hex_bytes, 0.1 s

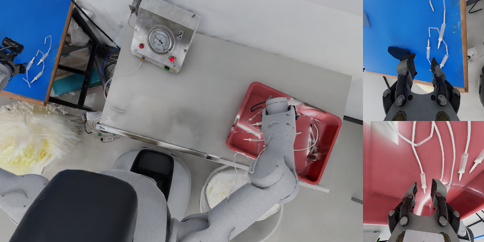R 412 1054 60, 17 98 -10, 12 -12 -99, 36. L -756 990 340, -18 82 54, 81 44 -40, 35. Camera 1092, 0 100 6, 100 0 0

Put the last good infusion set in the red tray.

7E98256DB7EF8017F9B2D800800800800800800B41
